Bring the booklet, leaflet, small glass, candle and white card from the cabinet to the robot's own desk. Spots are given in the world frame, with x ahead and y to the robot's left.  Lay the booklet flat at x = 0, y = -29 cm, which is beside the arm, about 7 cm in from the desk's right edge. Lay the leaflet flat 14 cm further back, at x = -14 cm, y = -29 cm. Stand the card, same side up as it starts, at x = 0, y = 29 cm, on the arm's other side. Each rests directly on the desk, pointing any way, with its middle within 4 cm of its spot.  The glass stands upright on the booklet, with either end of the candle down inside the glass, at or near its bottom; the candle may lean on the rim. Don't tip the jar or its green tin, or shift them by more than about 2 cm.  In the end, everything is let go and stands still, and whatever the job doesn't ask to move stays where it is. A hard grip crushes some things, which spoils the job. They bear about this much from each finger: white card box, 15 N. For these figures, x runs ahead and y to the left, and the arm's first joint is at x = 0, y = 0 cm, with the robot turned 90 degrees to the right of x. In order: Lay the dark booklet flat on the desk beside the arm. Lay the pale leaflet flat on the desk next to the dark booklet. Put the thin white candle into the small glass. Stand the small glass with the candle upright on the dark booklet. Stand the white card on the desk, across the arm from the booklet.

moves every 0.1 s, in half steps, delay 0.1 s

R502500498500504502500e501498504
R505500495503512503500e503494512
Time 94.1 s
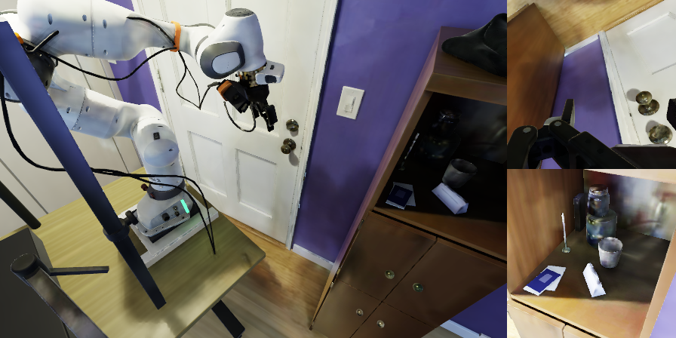C542 R508618432519597513449499586089e384543378

R512500487508526509500e507486525
R520498479513544514500e512476545
R530496469517562521500e522466563
R543494462520578526500e535456578
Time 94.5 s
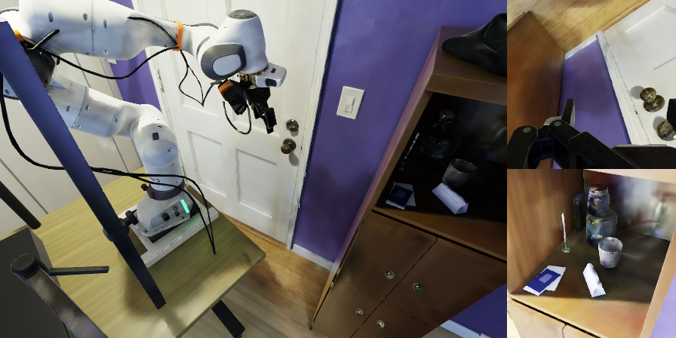C542 R510619430517597516464491593089e385541382

R552496458523590532500e550450589
R560498454528602537500e568446596
R567500449532612542500e584446596
R574502443536618545500e602448593
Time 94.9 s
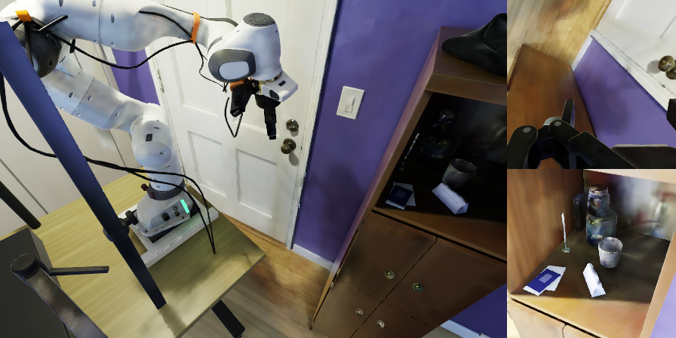C542 R517619423513596524514474596089e391535393

R585504439541624548500e618452583
R594506433546630552500e634458569
R602508423551632555500e646464552
R610508413557632555500e654472532
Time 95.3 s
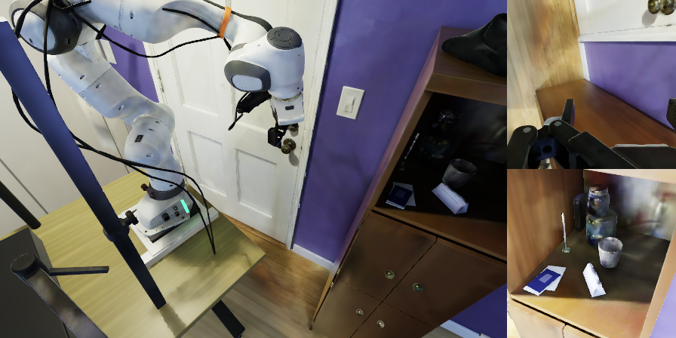C542 R527620414513592536567465566089e403530403

R616508401563632554500e658482511
R620510390567628553500e655492487
R617510379573624552500e648502466
R615508369576618547500e638510448
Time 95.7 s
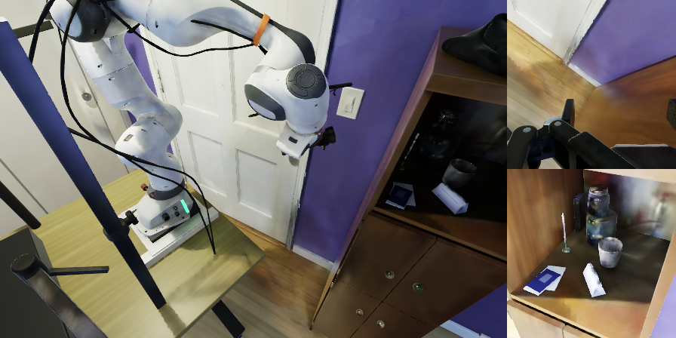C542 R545622396525581554597479488089e424528404

R609506358577612545500e625518434
R599504352578604538500e611524425
R588502348579596534500e593528419
R574500349575586527500e576532416
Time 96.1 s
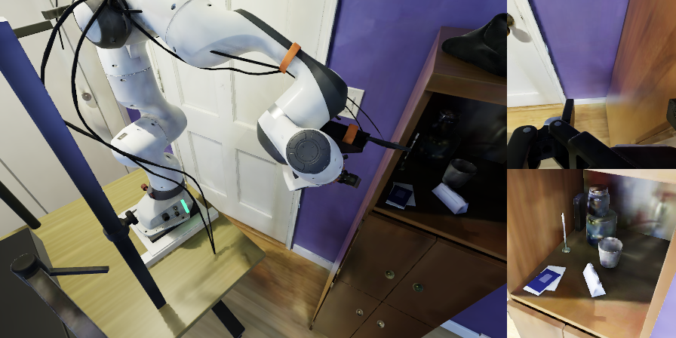C542 R557624376542567561579506439089e438529397

R561498354572576521500e560532416
R549494369565564517500e544532421
R540490389558552512500e532528432
R531488418547538508500e523524446
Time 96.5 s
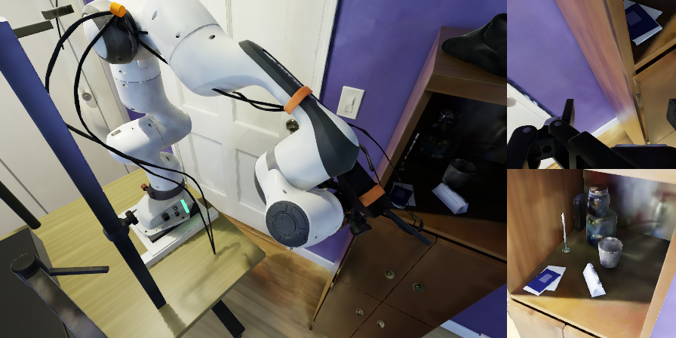C542 R565626351563551559544539419089e447533386

R526486447534526505500e516518462
R519484475523514503500e509510478
R515484493515506501500
R511482502510502500500
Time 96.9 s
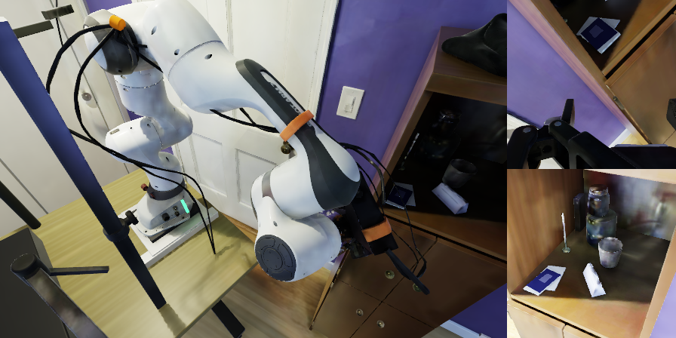C542 R567626344568547557535548420089e449535381

R507484503510502500500
R505486503510502500500
R504486501508502500500
R502490500506500499500
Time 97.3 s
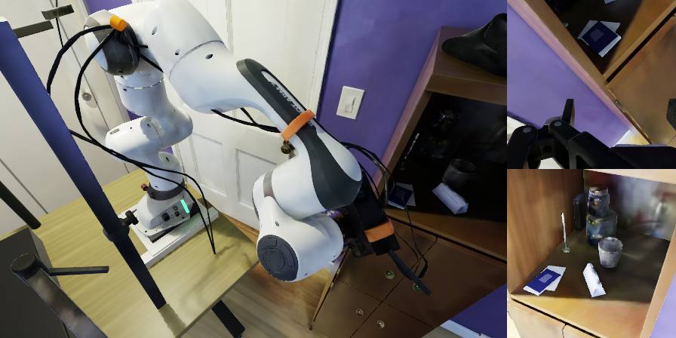C542 R568625345568546558534550420089e449536381

R502492500
hold
hold
hold
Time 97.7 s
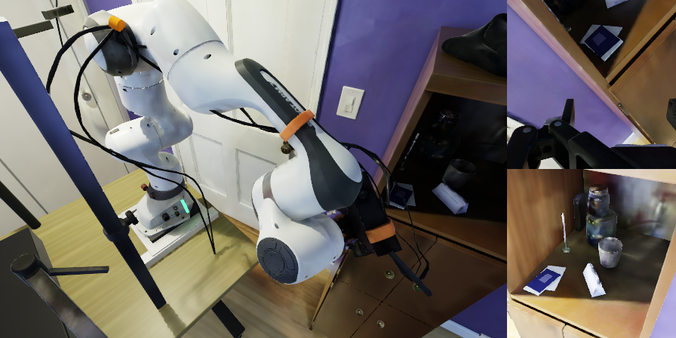C542 R568624345568544559534552421089e449536381

hold
hold
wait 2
R529502500500488502460
R557506498499474504460
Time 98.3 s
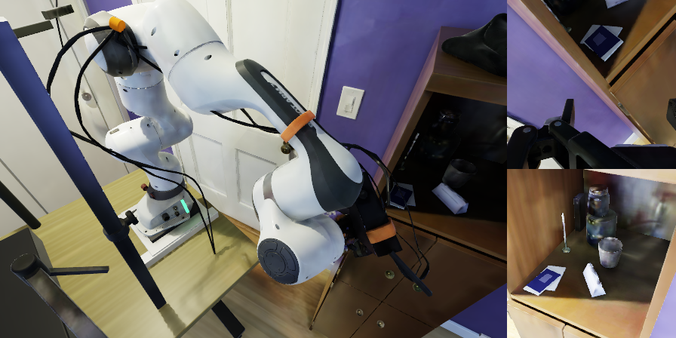C542 R569623345568543559535552422086e451537379

R569510497499470506460
R585520496498464509460
R593528496496460511460
R587528498496460511460
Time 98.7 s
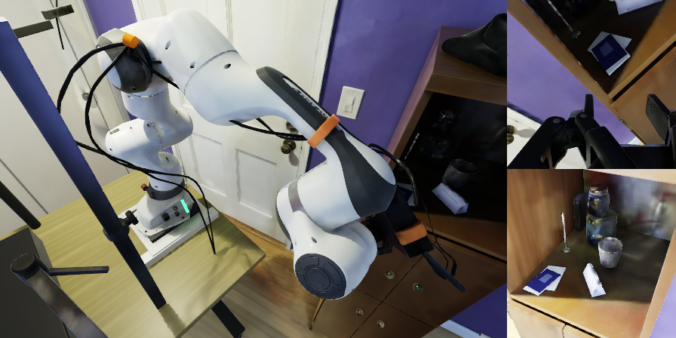C542 R579622346558543569546553429045e458544372

R590528509496462511460
R591528521494464510465
R593526531494464510476
R571524524493472508486
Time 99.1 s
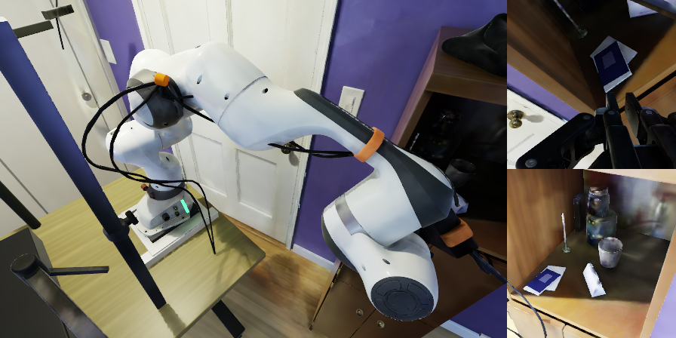C542 R591624350544544578556555438005e469556365

R565524535493476508500
R559524545493480508500
R560522559493478508500
R548518551491482506500
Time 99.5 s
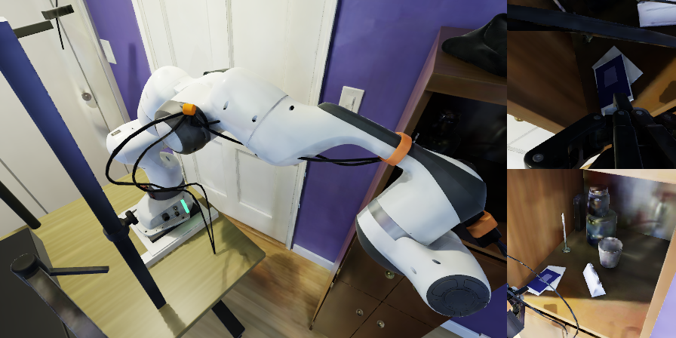C542 R599625355536544582561556443001e477565363

R547520557491484506500
R546520564491486506500
R549520573491486506500
R539520559491488506500
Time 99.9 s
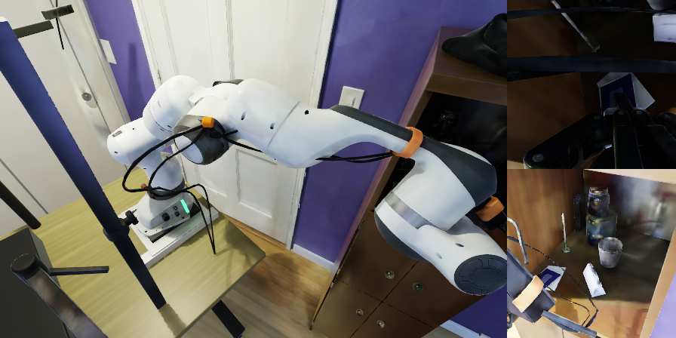C542 R607626366529545585564556448001e484572365

R540520563491488506500
R540520563493486506500
R540520563493486504500
R537522559493488504500
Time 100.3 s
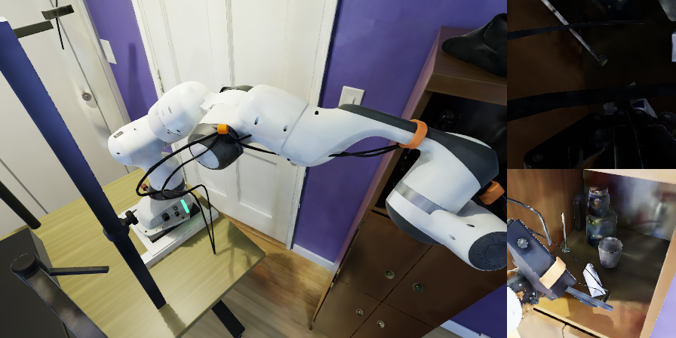C542 R612626376524545586566557452001e488578367

R529522541491492504500
R517520523491494504500
R508516509490496502500
R502514502492496502500
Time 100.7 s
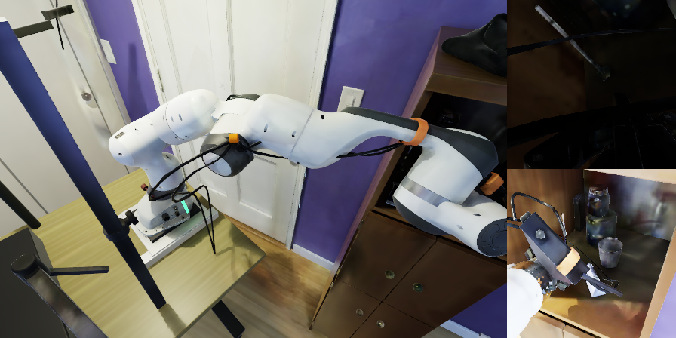C542 R616627381522545586567557453001e492583369

R500512502493498504500
R499526504493498504500
R502536508493498504500
R502538510494498501500
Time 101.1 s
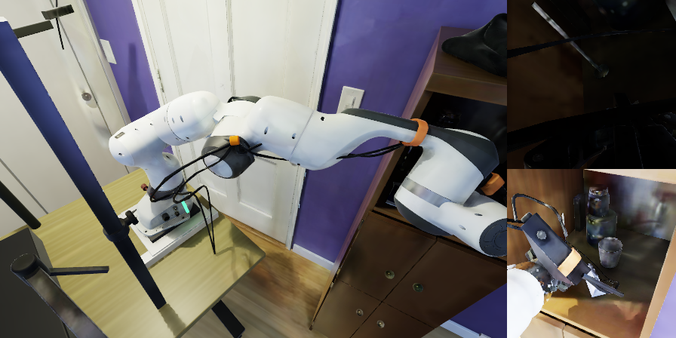C542 R615629380521547586567557453001e492584369

R504532507
R505528505
R507526503
R507528503495500497500
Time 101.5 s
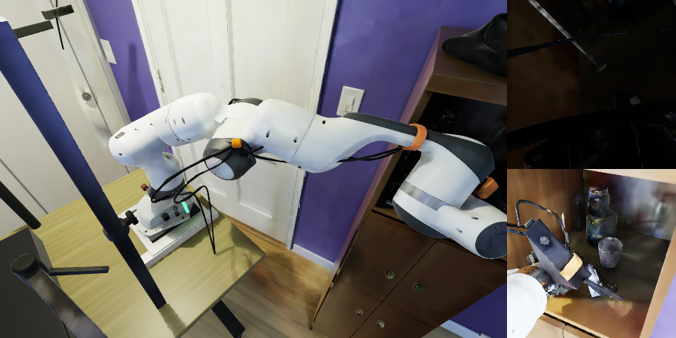C542 R615632381520547586566558453001e493586369

R509530502495500497500
R509532502493500497500
R511528502493500495500
R511520502493500495500
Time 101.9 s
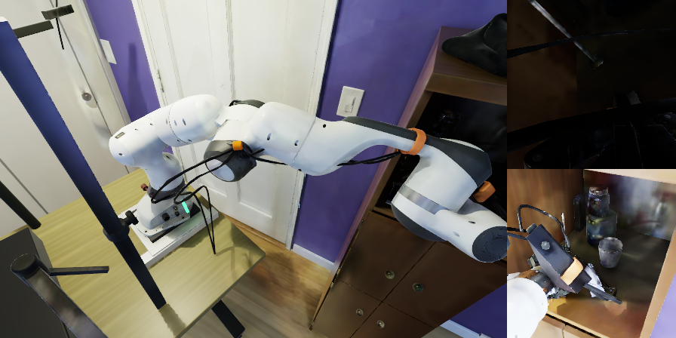C542 R615635381519546587566560454001e493587369

R511516502492500493500
R510514500492500493500
R510514500492500493500
R510514500492500493500
R508514500493500495500
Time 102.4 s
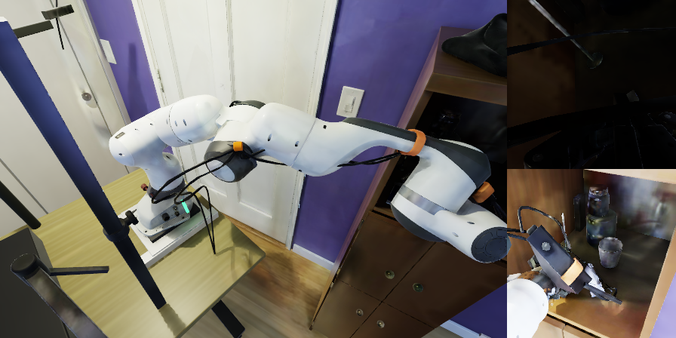C542 R615635381520547586567558453001e493587369

R506514501
R502514500
R500514498
R497512497
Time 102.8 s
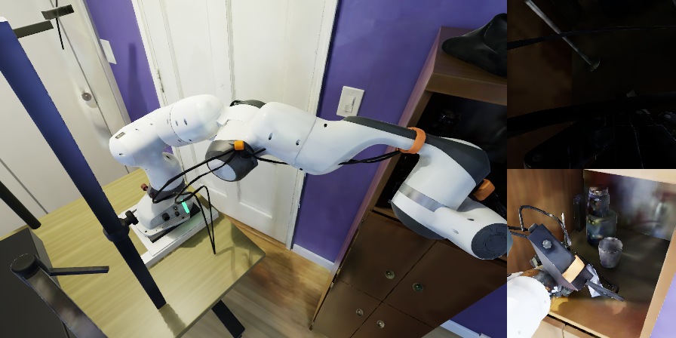C542 R616635382520547586568556453001e493587370

R497512497
R497512497
R491514486
R484514473
R477514462
R470516453
R464516448
R458516448
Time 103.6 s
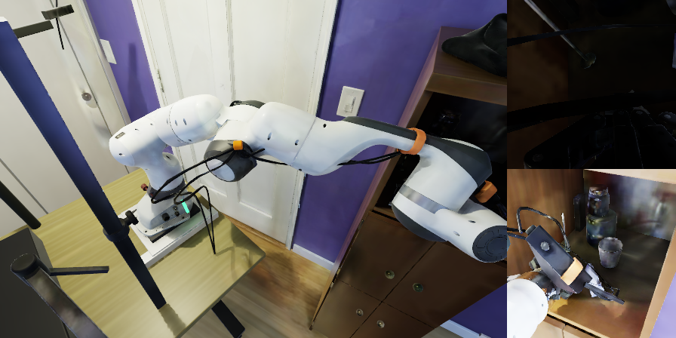C542 R616635378522548585568555451001e493587369

R454516448
R451518451501496506500
R449518454501496506500
R449518454501496506500
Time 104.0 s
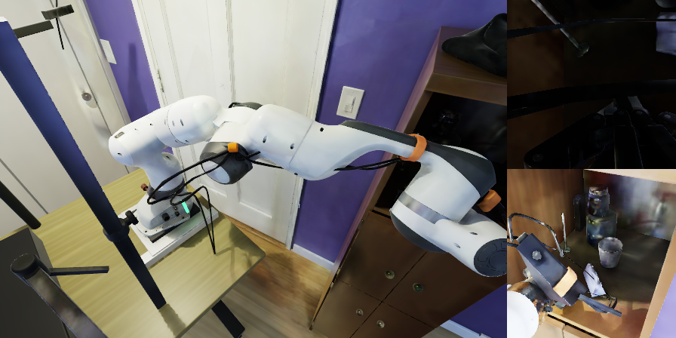C542 R614635372523549584568554450001e491587367

R454518467501496506500
R460518478501496506500
R467518489501496506500
R468518495503494505500
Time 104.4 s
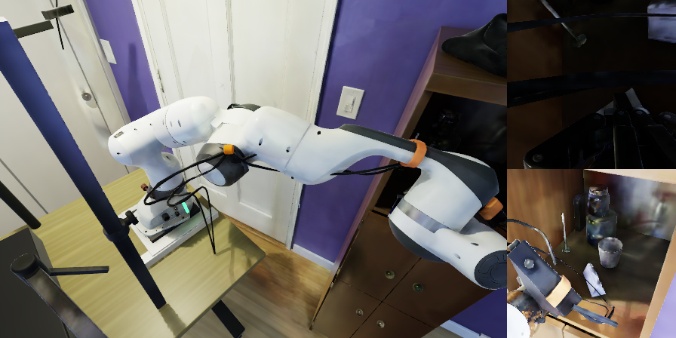C542 R612635368524549584567554450001e490587365

R471500496503494505500
R471482500503494505500
R472464502503494505500
R474448504503496505500
R465444487513506514520
R454446469523516522520
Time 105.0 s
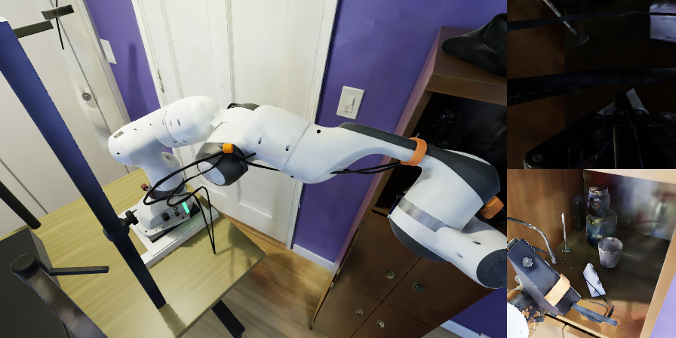C542 R611634367523549584567554450002e490586365

R443450455533524530517
R436452448542530532507
R434452451548532533500
R435450455548534533500
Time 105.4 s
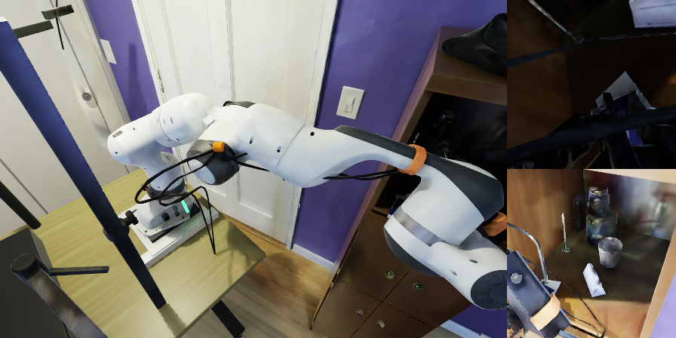C542 R606631357529544585552568448021e486582361

R436448461548534533500
R437446464548534533500
R439448466548534531500
R442452468548534531500
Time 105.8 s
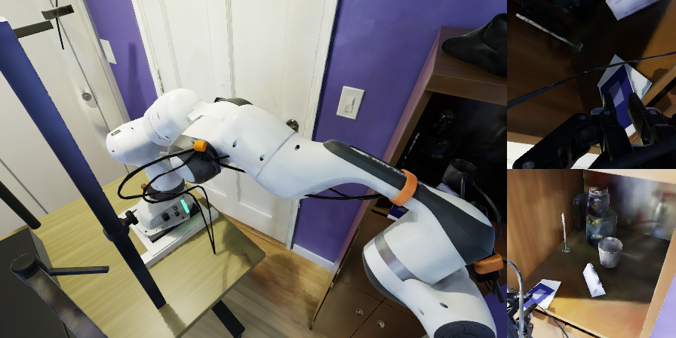C542 R599630348538533587533583454021e480577356

R447462473549532530500
R452472476551530530500
R461490488553524527500
R467500499550518524500
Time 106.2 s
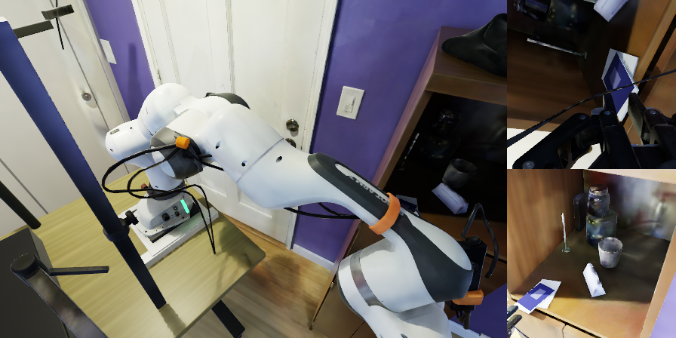C542 R593630342546522586514594468021e475573354

R475500507547512519500
R484496510542508514500
R488490511539504508500
R491484508534504505500
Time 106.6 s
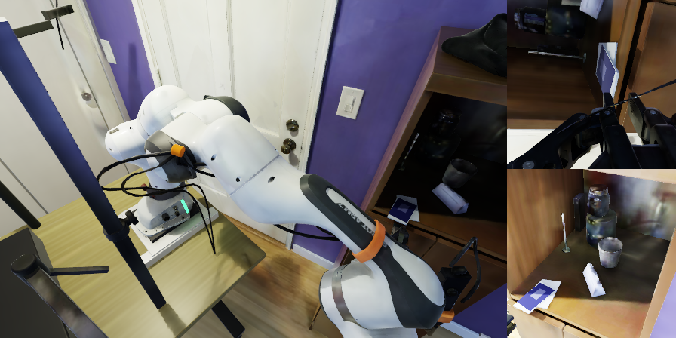C542 R590637342549515586503598481021e474575352

R493480506531502503500
R493476504529502502500
R495474503529502502500
R495472503529502500500
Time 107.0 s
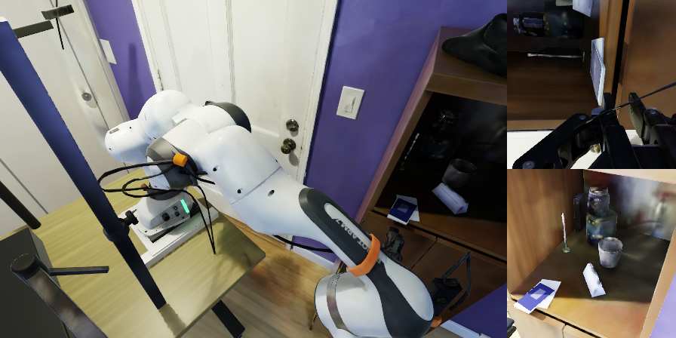C542 R589640342550510586499599488021e474577350

R497468503526502498500
R496464501524502497500
R498460500522502495500
R498456500520502496500
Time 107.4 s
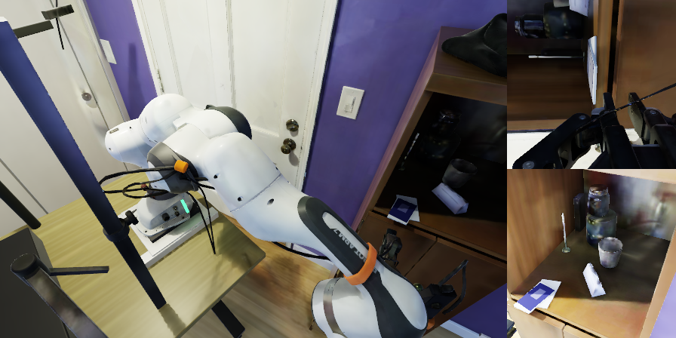C542 R589642343550507586498600492021e474579350

R500454500518502496500
R498454500518502496500
R498464498514500497500
R496476499508500498500
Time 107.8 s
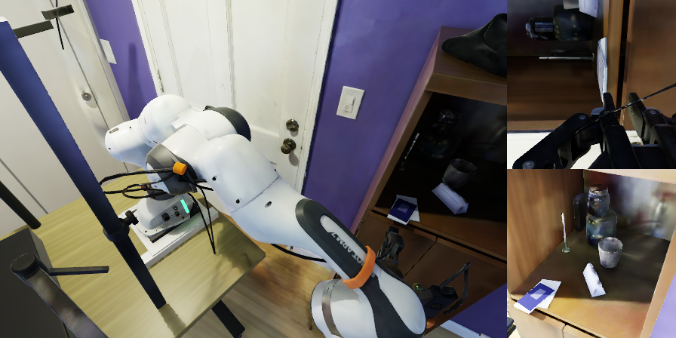C542 R589638343550502586500600498021e473579349

R498488500
R500496502
hold
hold
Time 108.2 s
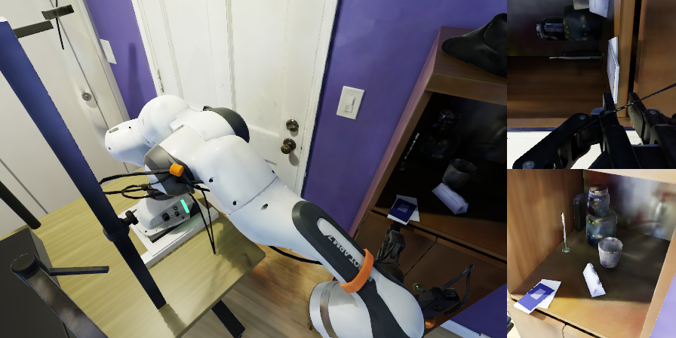C542 R589636342550499586500600501021e473579349

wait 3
R517504513
R536506525
R544506535
R549508539
R546510535
